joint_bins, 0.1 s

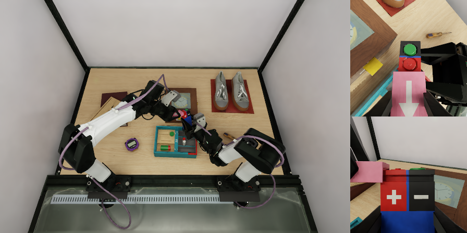R joints 48 90 11 76 14 7, 276 -65 161, 83 55 -3, 55 -83 -9, 42. L joints -38 90 72 -33 27 -7, 271 -13 209, 15 -70 -69, -71 -56 41, 31. Camera -179 -1 961, 50 -1 -86, 0 -100 1

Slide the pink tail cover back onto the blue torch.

127 128 128 128 127 128 0 128 128 128 128 128 128 0
